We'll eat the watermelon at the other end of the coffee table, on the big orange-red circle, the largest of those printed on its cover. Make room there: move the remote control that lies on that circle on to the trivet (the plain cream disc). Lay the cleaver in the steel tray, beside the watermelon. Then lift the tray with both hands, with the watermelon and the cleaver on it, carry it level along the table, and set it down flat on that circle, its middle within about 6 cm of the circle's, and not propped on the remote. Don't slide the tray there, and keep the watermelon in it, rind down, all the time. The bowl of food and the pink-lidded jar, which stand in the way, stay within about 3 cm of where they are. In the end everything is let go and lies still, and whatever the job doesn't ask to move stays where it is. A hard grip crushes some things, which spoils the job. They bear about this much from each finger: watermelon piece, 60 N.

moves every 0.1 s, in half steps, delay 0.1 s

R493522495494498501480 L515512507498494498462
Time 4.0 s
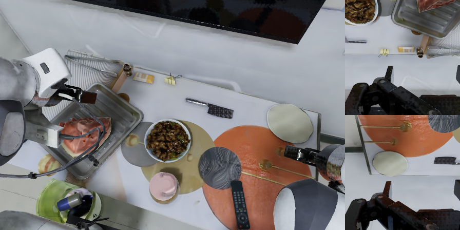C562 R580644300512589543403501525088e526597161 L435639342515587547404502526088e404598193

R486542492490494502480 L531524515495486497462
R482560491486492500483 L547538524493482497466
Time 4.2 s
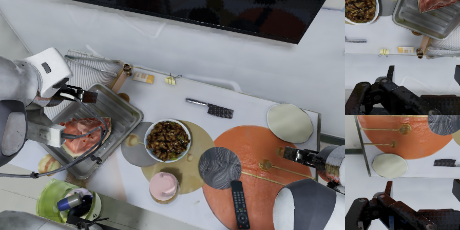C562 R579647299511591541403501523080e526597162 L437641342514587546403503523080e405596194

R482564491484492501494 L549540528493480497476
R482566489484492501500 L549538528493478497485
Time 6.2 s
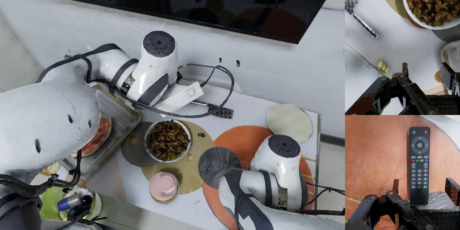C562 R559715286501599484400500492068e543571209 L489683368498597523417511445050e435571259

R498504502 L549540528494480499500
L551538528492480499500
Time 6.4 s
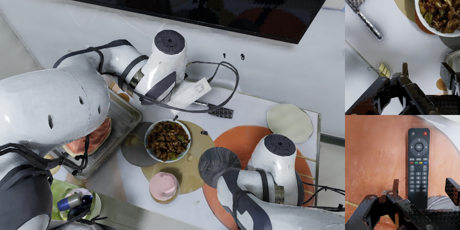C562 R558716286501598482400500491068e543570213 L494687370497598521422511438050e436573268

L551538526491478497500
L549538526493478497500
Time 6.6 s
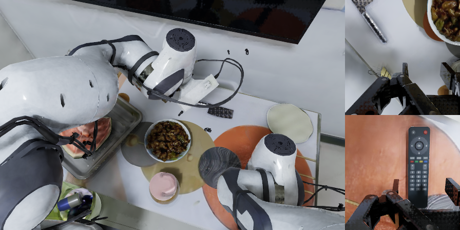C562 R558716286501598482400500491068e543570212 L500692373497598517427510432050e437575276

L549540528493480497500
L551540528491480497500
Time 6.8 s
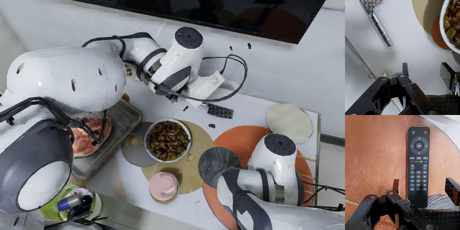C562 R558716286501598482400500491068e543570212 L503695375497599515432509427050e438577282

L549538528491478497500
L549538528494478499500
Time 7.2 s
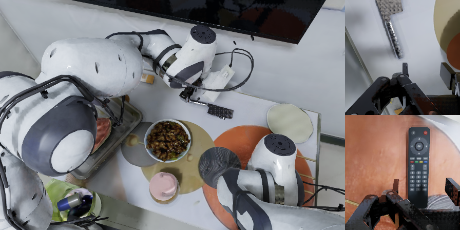C562 R558716286501598482400500491068e543570212 L515704380498600509446506416050e443587297

L543536527493480497500
L527522518496488499500
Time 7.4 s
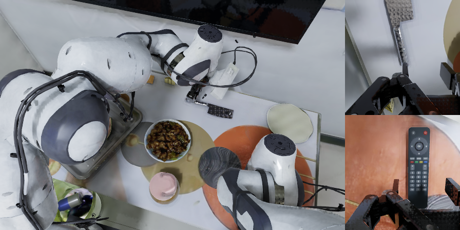C562 R558716286501598482400500491068e543570212 L521708383498600506453504412050e446592302

L524516510496490499500
L522514512496488499500
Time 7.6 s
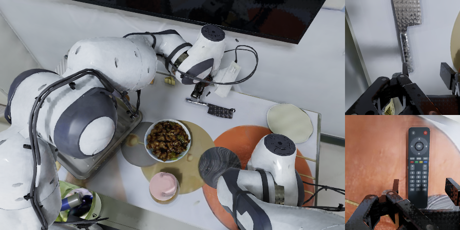C562 R558716286501598482400500491068e543570212 L523711385499600504457503410050e448595305

L525520514496490499500
L522518510498492500500
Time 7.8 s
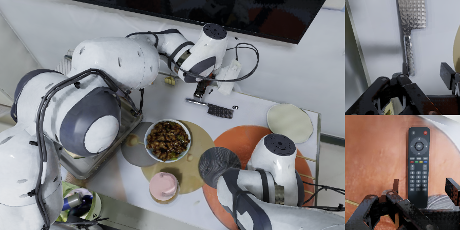C562 R558716286501598482400500491068e543570212 L525711386499600503460502409050e449597306

L515510506498494500500
L507504505
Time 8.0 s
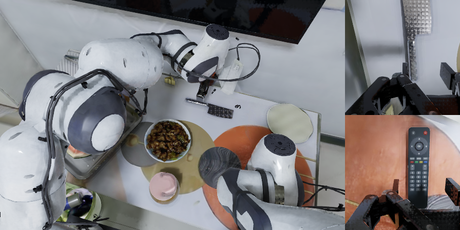C562 R558716286501598482400500491068e543570212 L528714387499600502463502407050e451600308

L505508505
L509508505498496498500
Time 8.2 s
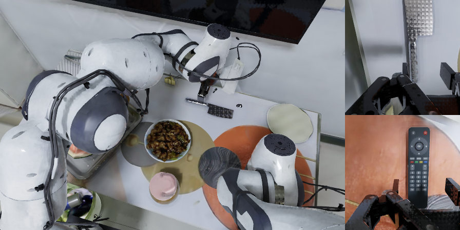C562 R558716286501598482400500491068e543570212 L528714387499600501463501407050e451600308

L511510504
L511510506498494500500
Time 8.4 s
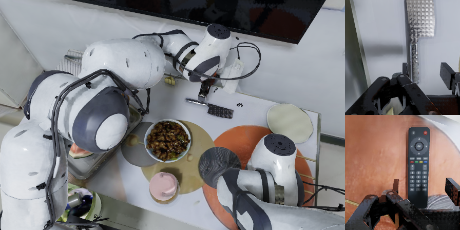C562 R558716286501598482400500491068e543570212 L529715388500600501465501406050e452601309

L509508507
L507504503
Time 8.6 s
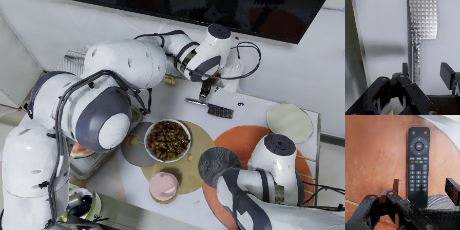C562 R558716286501598482400500491068e543570212 L530716388500600500466500406050e453603310

hold
hold
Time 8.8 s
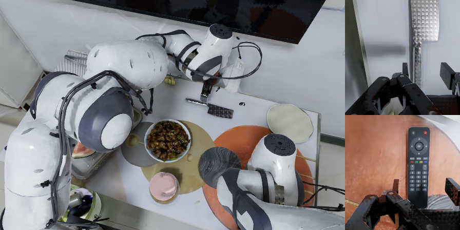C562 R558716286501598482400500491068e543570212 L531716388500600500467500406050e453603310

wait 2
R498522498500502500500 L500522500
R495544495 L500544502
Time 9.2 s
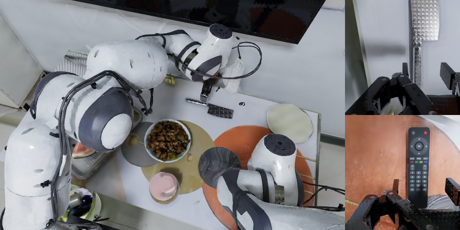C562 R558716286501598482400500492068e543570213 L531717388500600500467500406050e453604310

R495562495502502500500 L505560503
R497556496 L505554505
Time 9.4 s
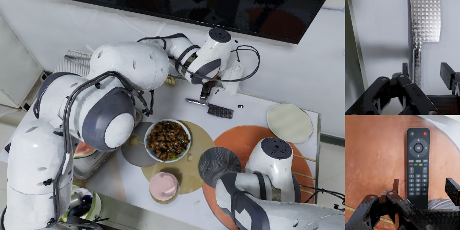C562 R558721285501598482400500492068e544570218 L531722388500600500467499406050e454606311

R500542498500502500500 L503538504
R500522500 L501520504500498500500
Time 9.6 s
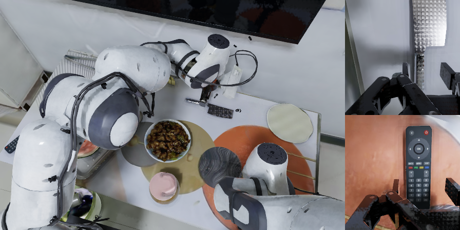C562 R557726284501598483400500493068e545570223 L531727388500600500467500406050e455608313

R502518502 L501518504
R502520500 L503518504
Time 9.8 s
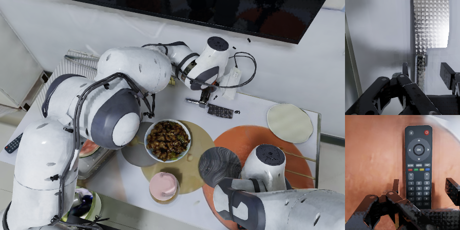C562 R557729284501598482400500493068e546571228 L531729388500600500467499405050e456609313

R502524498 L502522502
R502520500 L502518502
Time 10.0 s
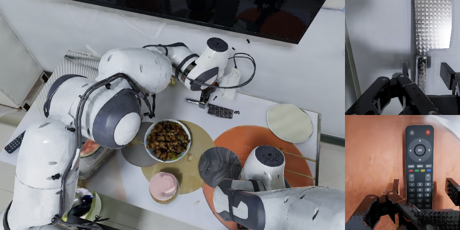C562 R557731284501598482400500493068e547571230 L531732388500600499468499405050e456611314

R504514501 L501514504
R502516500 L501514504
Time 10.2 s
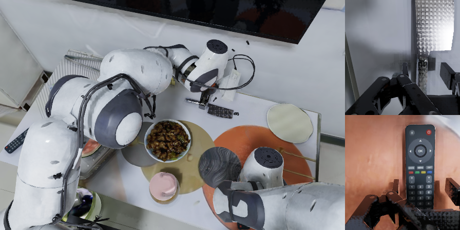C562 R557732283501598482400500493068e547571232 L531733388500600499468499405050e456611314

R502518500 L502516502
R502516500 L502516502
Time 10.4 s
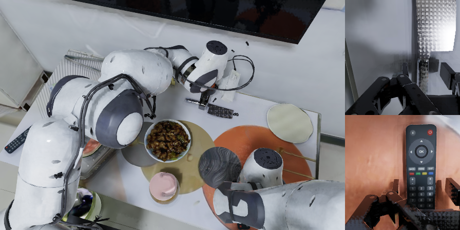C562 R557734283501598482400500493068e548572235 L531735388500600499468499405050e457612314

R502508502502500500460 L502508502502500500460
R502504502502500500460 L501502504502500500460
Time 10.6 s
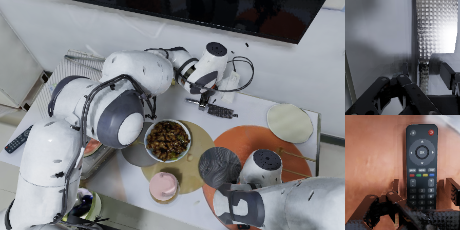C562 R557735283501598482400500493068e548572236 L531736388500600499468499405050e457613315

R502502500500500500460 L500500502502500500460
R502502500500500500460 L500500500500500500463
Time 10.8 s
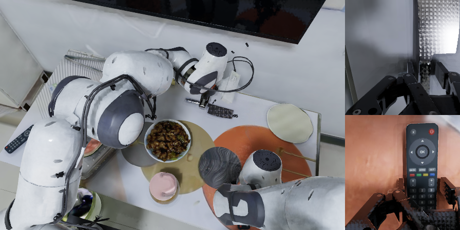C562 R557735283501598483400500493055e548572236 L531736389500600500468500405037e457613315

R502502502500500500460 L500502498500500500473
R502502502500500500460 L500504498500500500482
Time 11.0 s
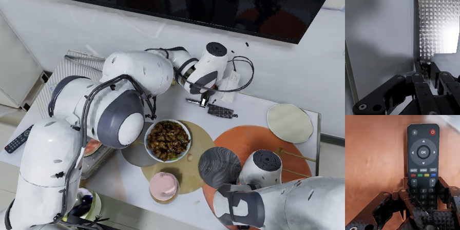C562 R557735283501598483400500493043e548572236 L531736389500600500468500405017e457613315

R500502502500502502460 L500504500500500500485
R500502502500500502460 L500502500500500500485
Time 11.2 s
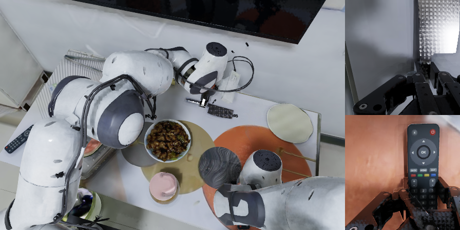C562 R557735283501598483400500493042e548572236 L531736389500600500468500405016e457613315

L500502500500500500485
hold
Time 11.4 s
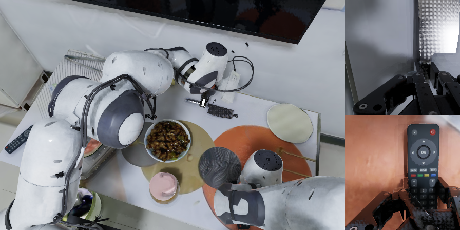C562 R557735283501598483400500494042e549572237 L531736389500600500468500405016e457613315

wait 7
R502480502 L498480498
R503458506 L494458499
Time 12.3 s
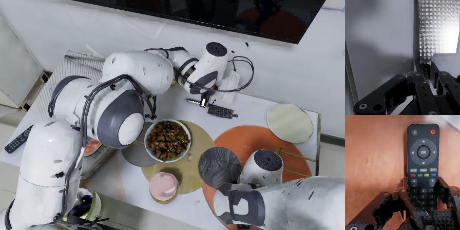C562 R557735283501599483400500493042e548572236 L531736389500600500468500405016e457612315

R518450523 L471442499
R529460540 L451438500500502500490
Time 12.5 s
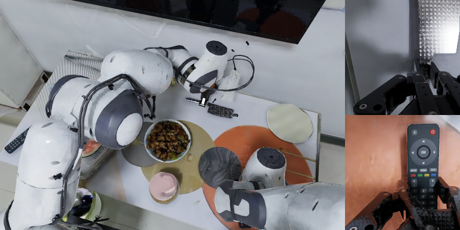C562 R558730285501599483400500493042e547571231 L530732389500600500468500405016e456610313

R523488528 L463468498
R528496532 L463478498500502498490
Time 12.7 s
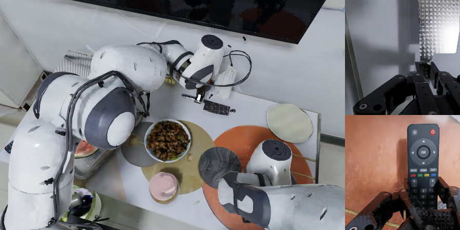C562 R561727289501599483400500493042e547571229 L524727389499600500468500405016e453605312

R531496539 L457478495500504498490
R545494559 L433466499
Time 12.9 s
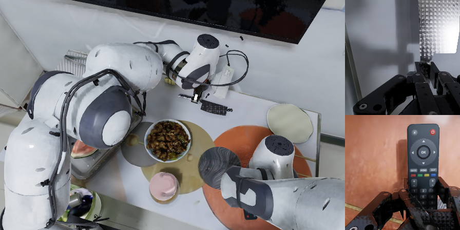C562 R564727292501599483400500493042e548571232 L521726388500600500467500406016e451603311

R544498555 L431464500500504498490
R540496554 L440472496
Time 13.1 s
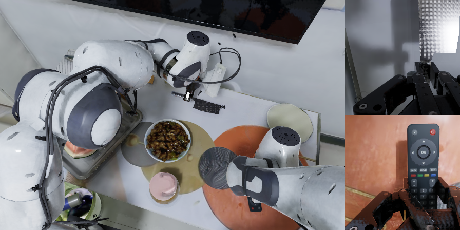C562 R569727298501599483400499493042e550572237 L513723389500600500466500406016e447599309

R541494552 L442472496
R543494551 L437468499500504500490
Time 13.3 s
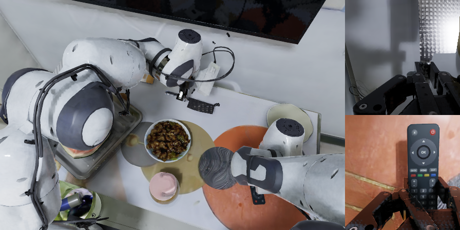C562 R573727304501599483400499493042e552573241 L507721388500600500465500406016e444595307

R542496554 L437468497
R542494554 L438472496
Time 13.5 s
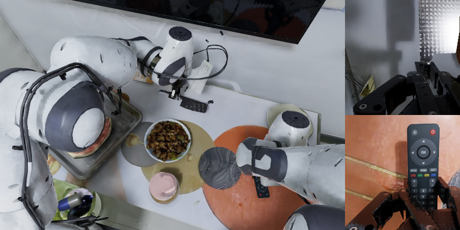C562 R577727309501599483400500493042e554575245 L500718388499600500464500407016e441592304

R542494554 L438476496500504498490
R542494554 L437478499
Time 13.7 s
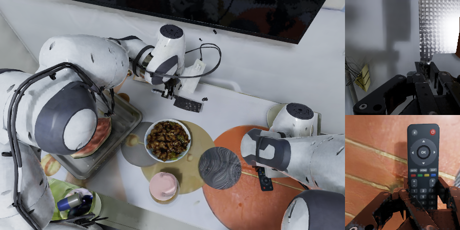C562 R581726315501599483400500493042e556577249 L493716388499600500463499407016e438590302

R540494554 L437480499
R540492554 L435484499502504498490
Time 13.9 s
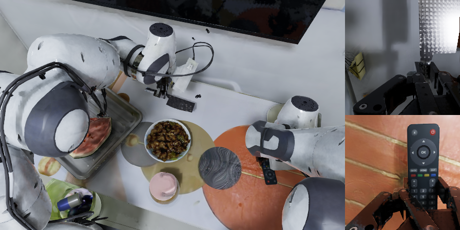C562 R585726319501599483400500493042e557578252 L488715387500600499462499407016e436588300

R540492554 L435486497
R540494554 L435492497500504500490
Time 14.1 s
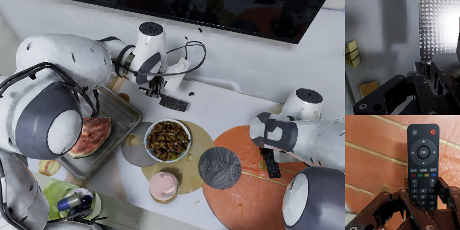C562 R590726326501599483400500493042e559581256 L479714387500600500461500408016e434585297

R540494554 L435492499
R540494554 L437496501500504498490
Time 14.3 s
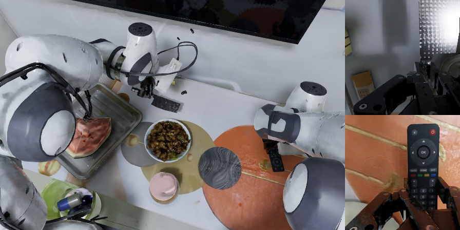C562 R594726332501599483400500493042e561583260 L472714387499600499460499408016e431584296

R540492556 L433498499
R540492556 L435502497502502498490
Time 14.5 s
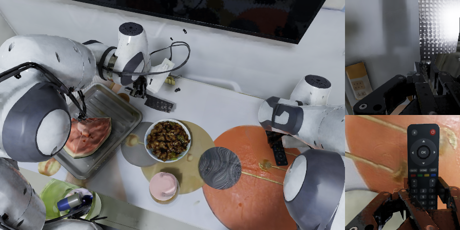C562 R599726338501599483400500493042e563586264 L465714387500600499459499409016e430583295

R540492554 L437504499502504500490
R540492554 L439506498
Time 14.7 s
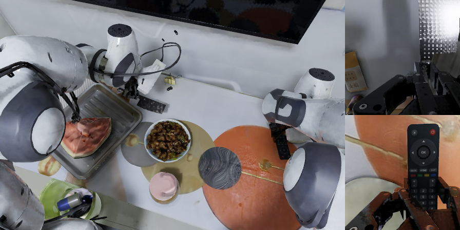C562 R603725343501599483400500493042e565589267 L457715386500600499458500409016e428582294

R540492554 L435508501
R540492556 L435508501502504500490
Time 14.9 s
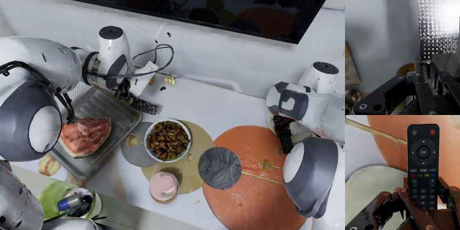C562 R607725349501599483400500493042e567592271 L451717386500600500457500410016e426582293

R540490556 L437508501
R540490556 L437510499500504500490
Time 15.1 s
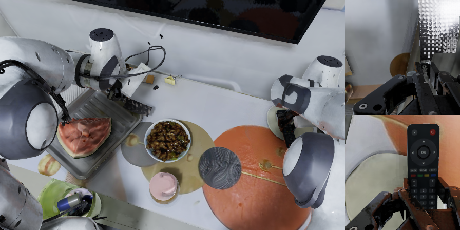C562 R611725353501599483400500493042e568595273 L445718386500600500457500410016e425582293

R537492550 L443508500
R522492533 L464504504
